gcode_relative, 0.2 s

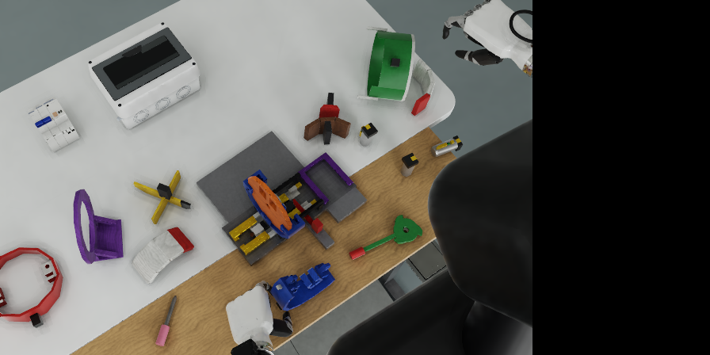R 437 -396 265, 31 59 -74, 78 30 56, 30, tips -112 113 151, -125 168 165, -106 114 121, -122 112 104, -143 110 95. L 247 77 19, 0 -78 -63, 100 -2 3, 33, tips 48 110 187, 51 179 197, 52 125 145, 71 130 131, 93 133 126. Camera 27 244 1173, 36 -22 -91, -52 -85 0

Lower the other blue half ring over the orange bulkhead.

T1 G91 G1 X0.0 Y0.0 Z0.0 A0.0 B0.0 C0.0 S35.3
T2 G91 G1 X-1.3 Y-3.5 Z-2.6 A-0.1 B0.3 C0.0 S38.8
